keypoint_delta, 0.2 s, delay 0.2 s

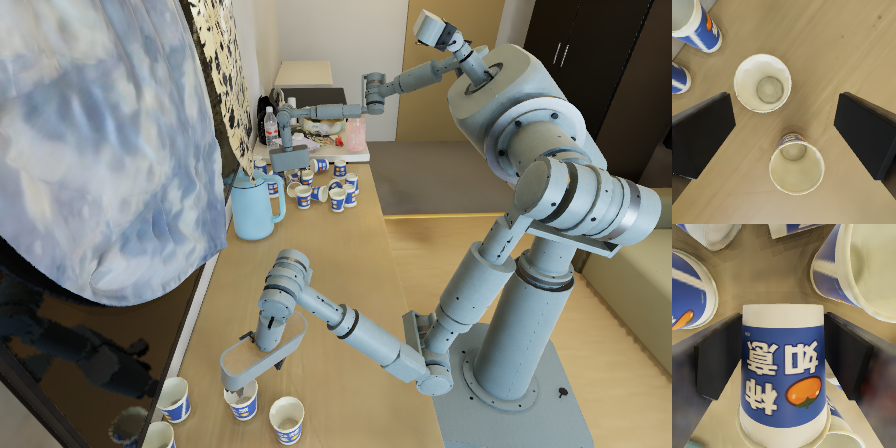R -180 762 1408, 6 99 10, 98 -8 19, 59. L -159 674 443, -25 94 25, 74 1 67, 83. Camera 813, 0 57 83, 100 0 0

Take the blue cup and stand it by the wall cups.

R481430505503500500494501499 L500500500497500497504500503
